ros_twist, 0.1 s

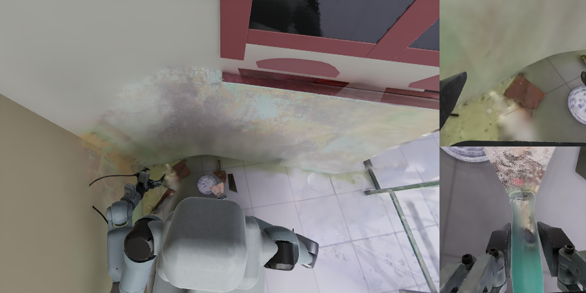R 174 -41 69, 31 15 -94, 44 -90 0, 27. L 287 336 358, 76 -21 -61, -25 -97 2, 101. Camera 71 -17 1433, 34 2 -94, 8 -100 1

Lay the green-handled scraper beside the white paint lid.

right_twist: {linear: {x: -0.003, y: 0.116, z: -0.004}, angular: {x: 0.02, y: -0.02, z: 0.71}}
right_gripper: {position: 0.000}
left_twist: {linear: {x: 0.000, y: 0.000, z: 0.000}, angular: {x: 0.00, y: 0.00, z: 0.00}}
left_gripper: {position: 0.101}
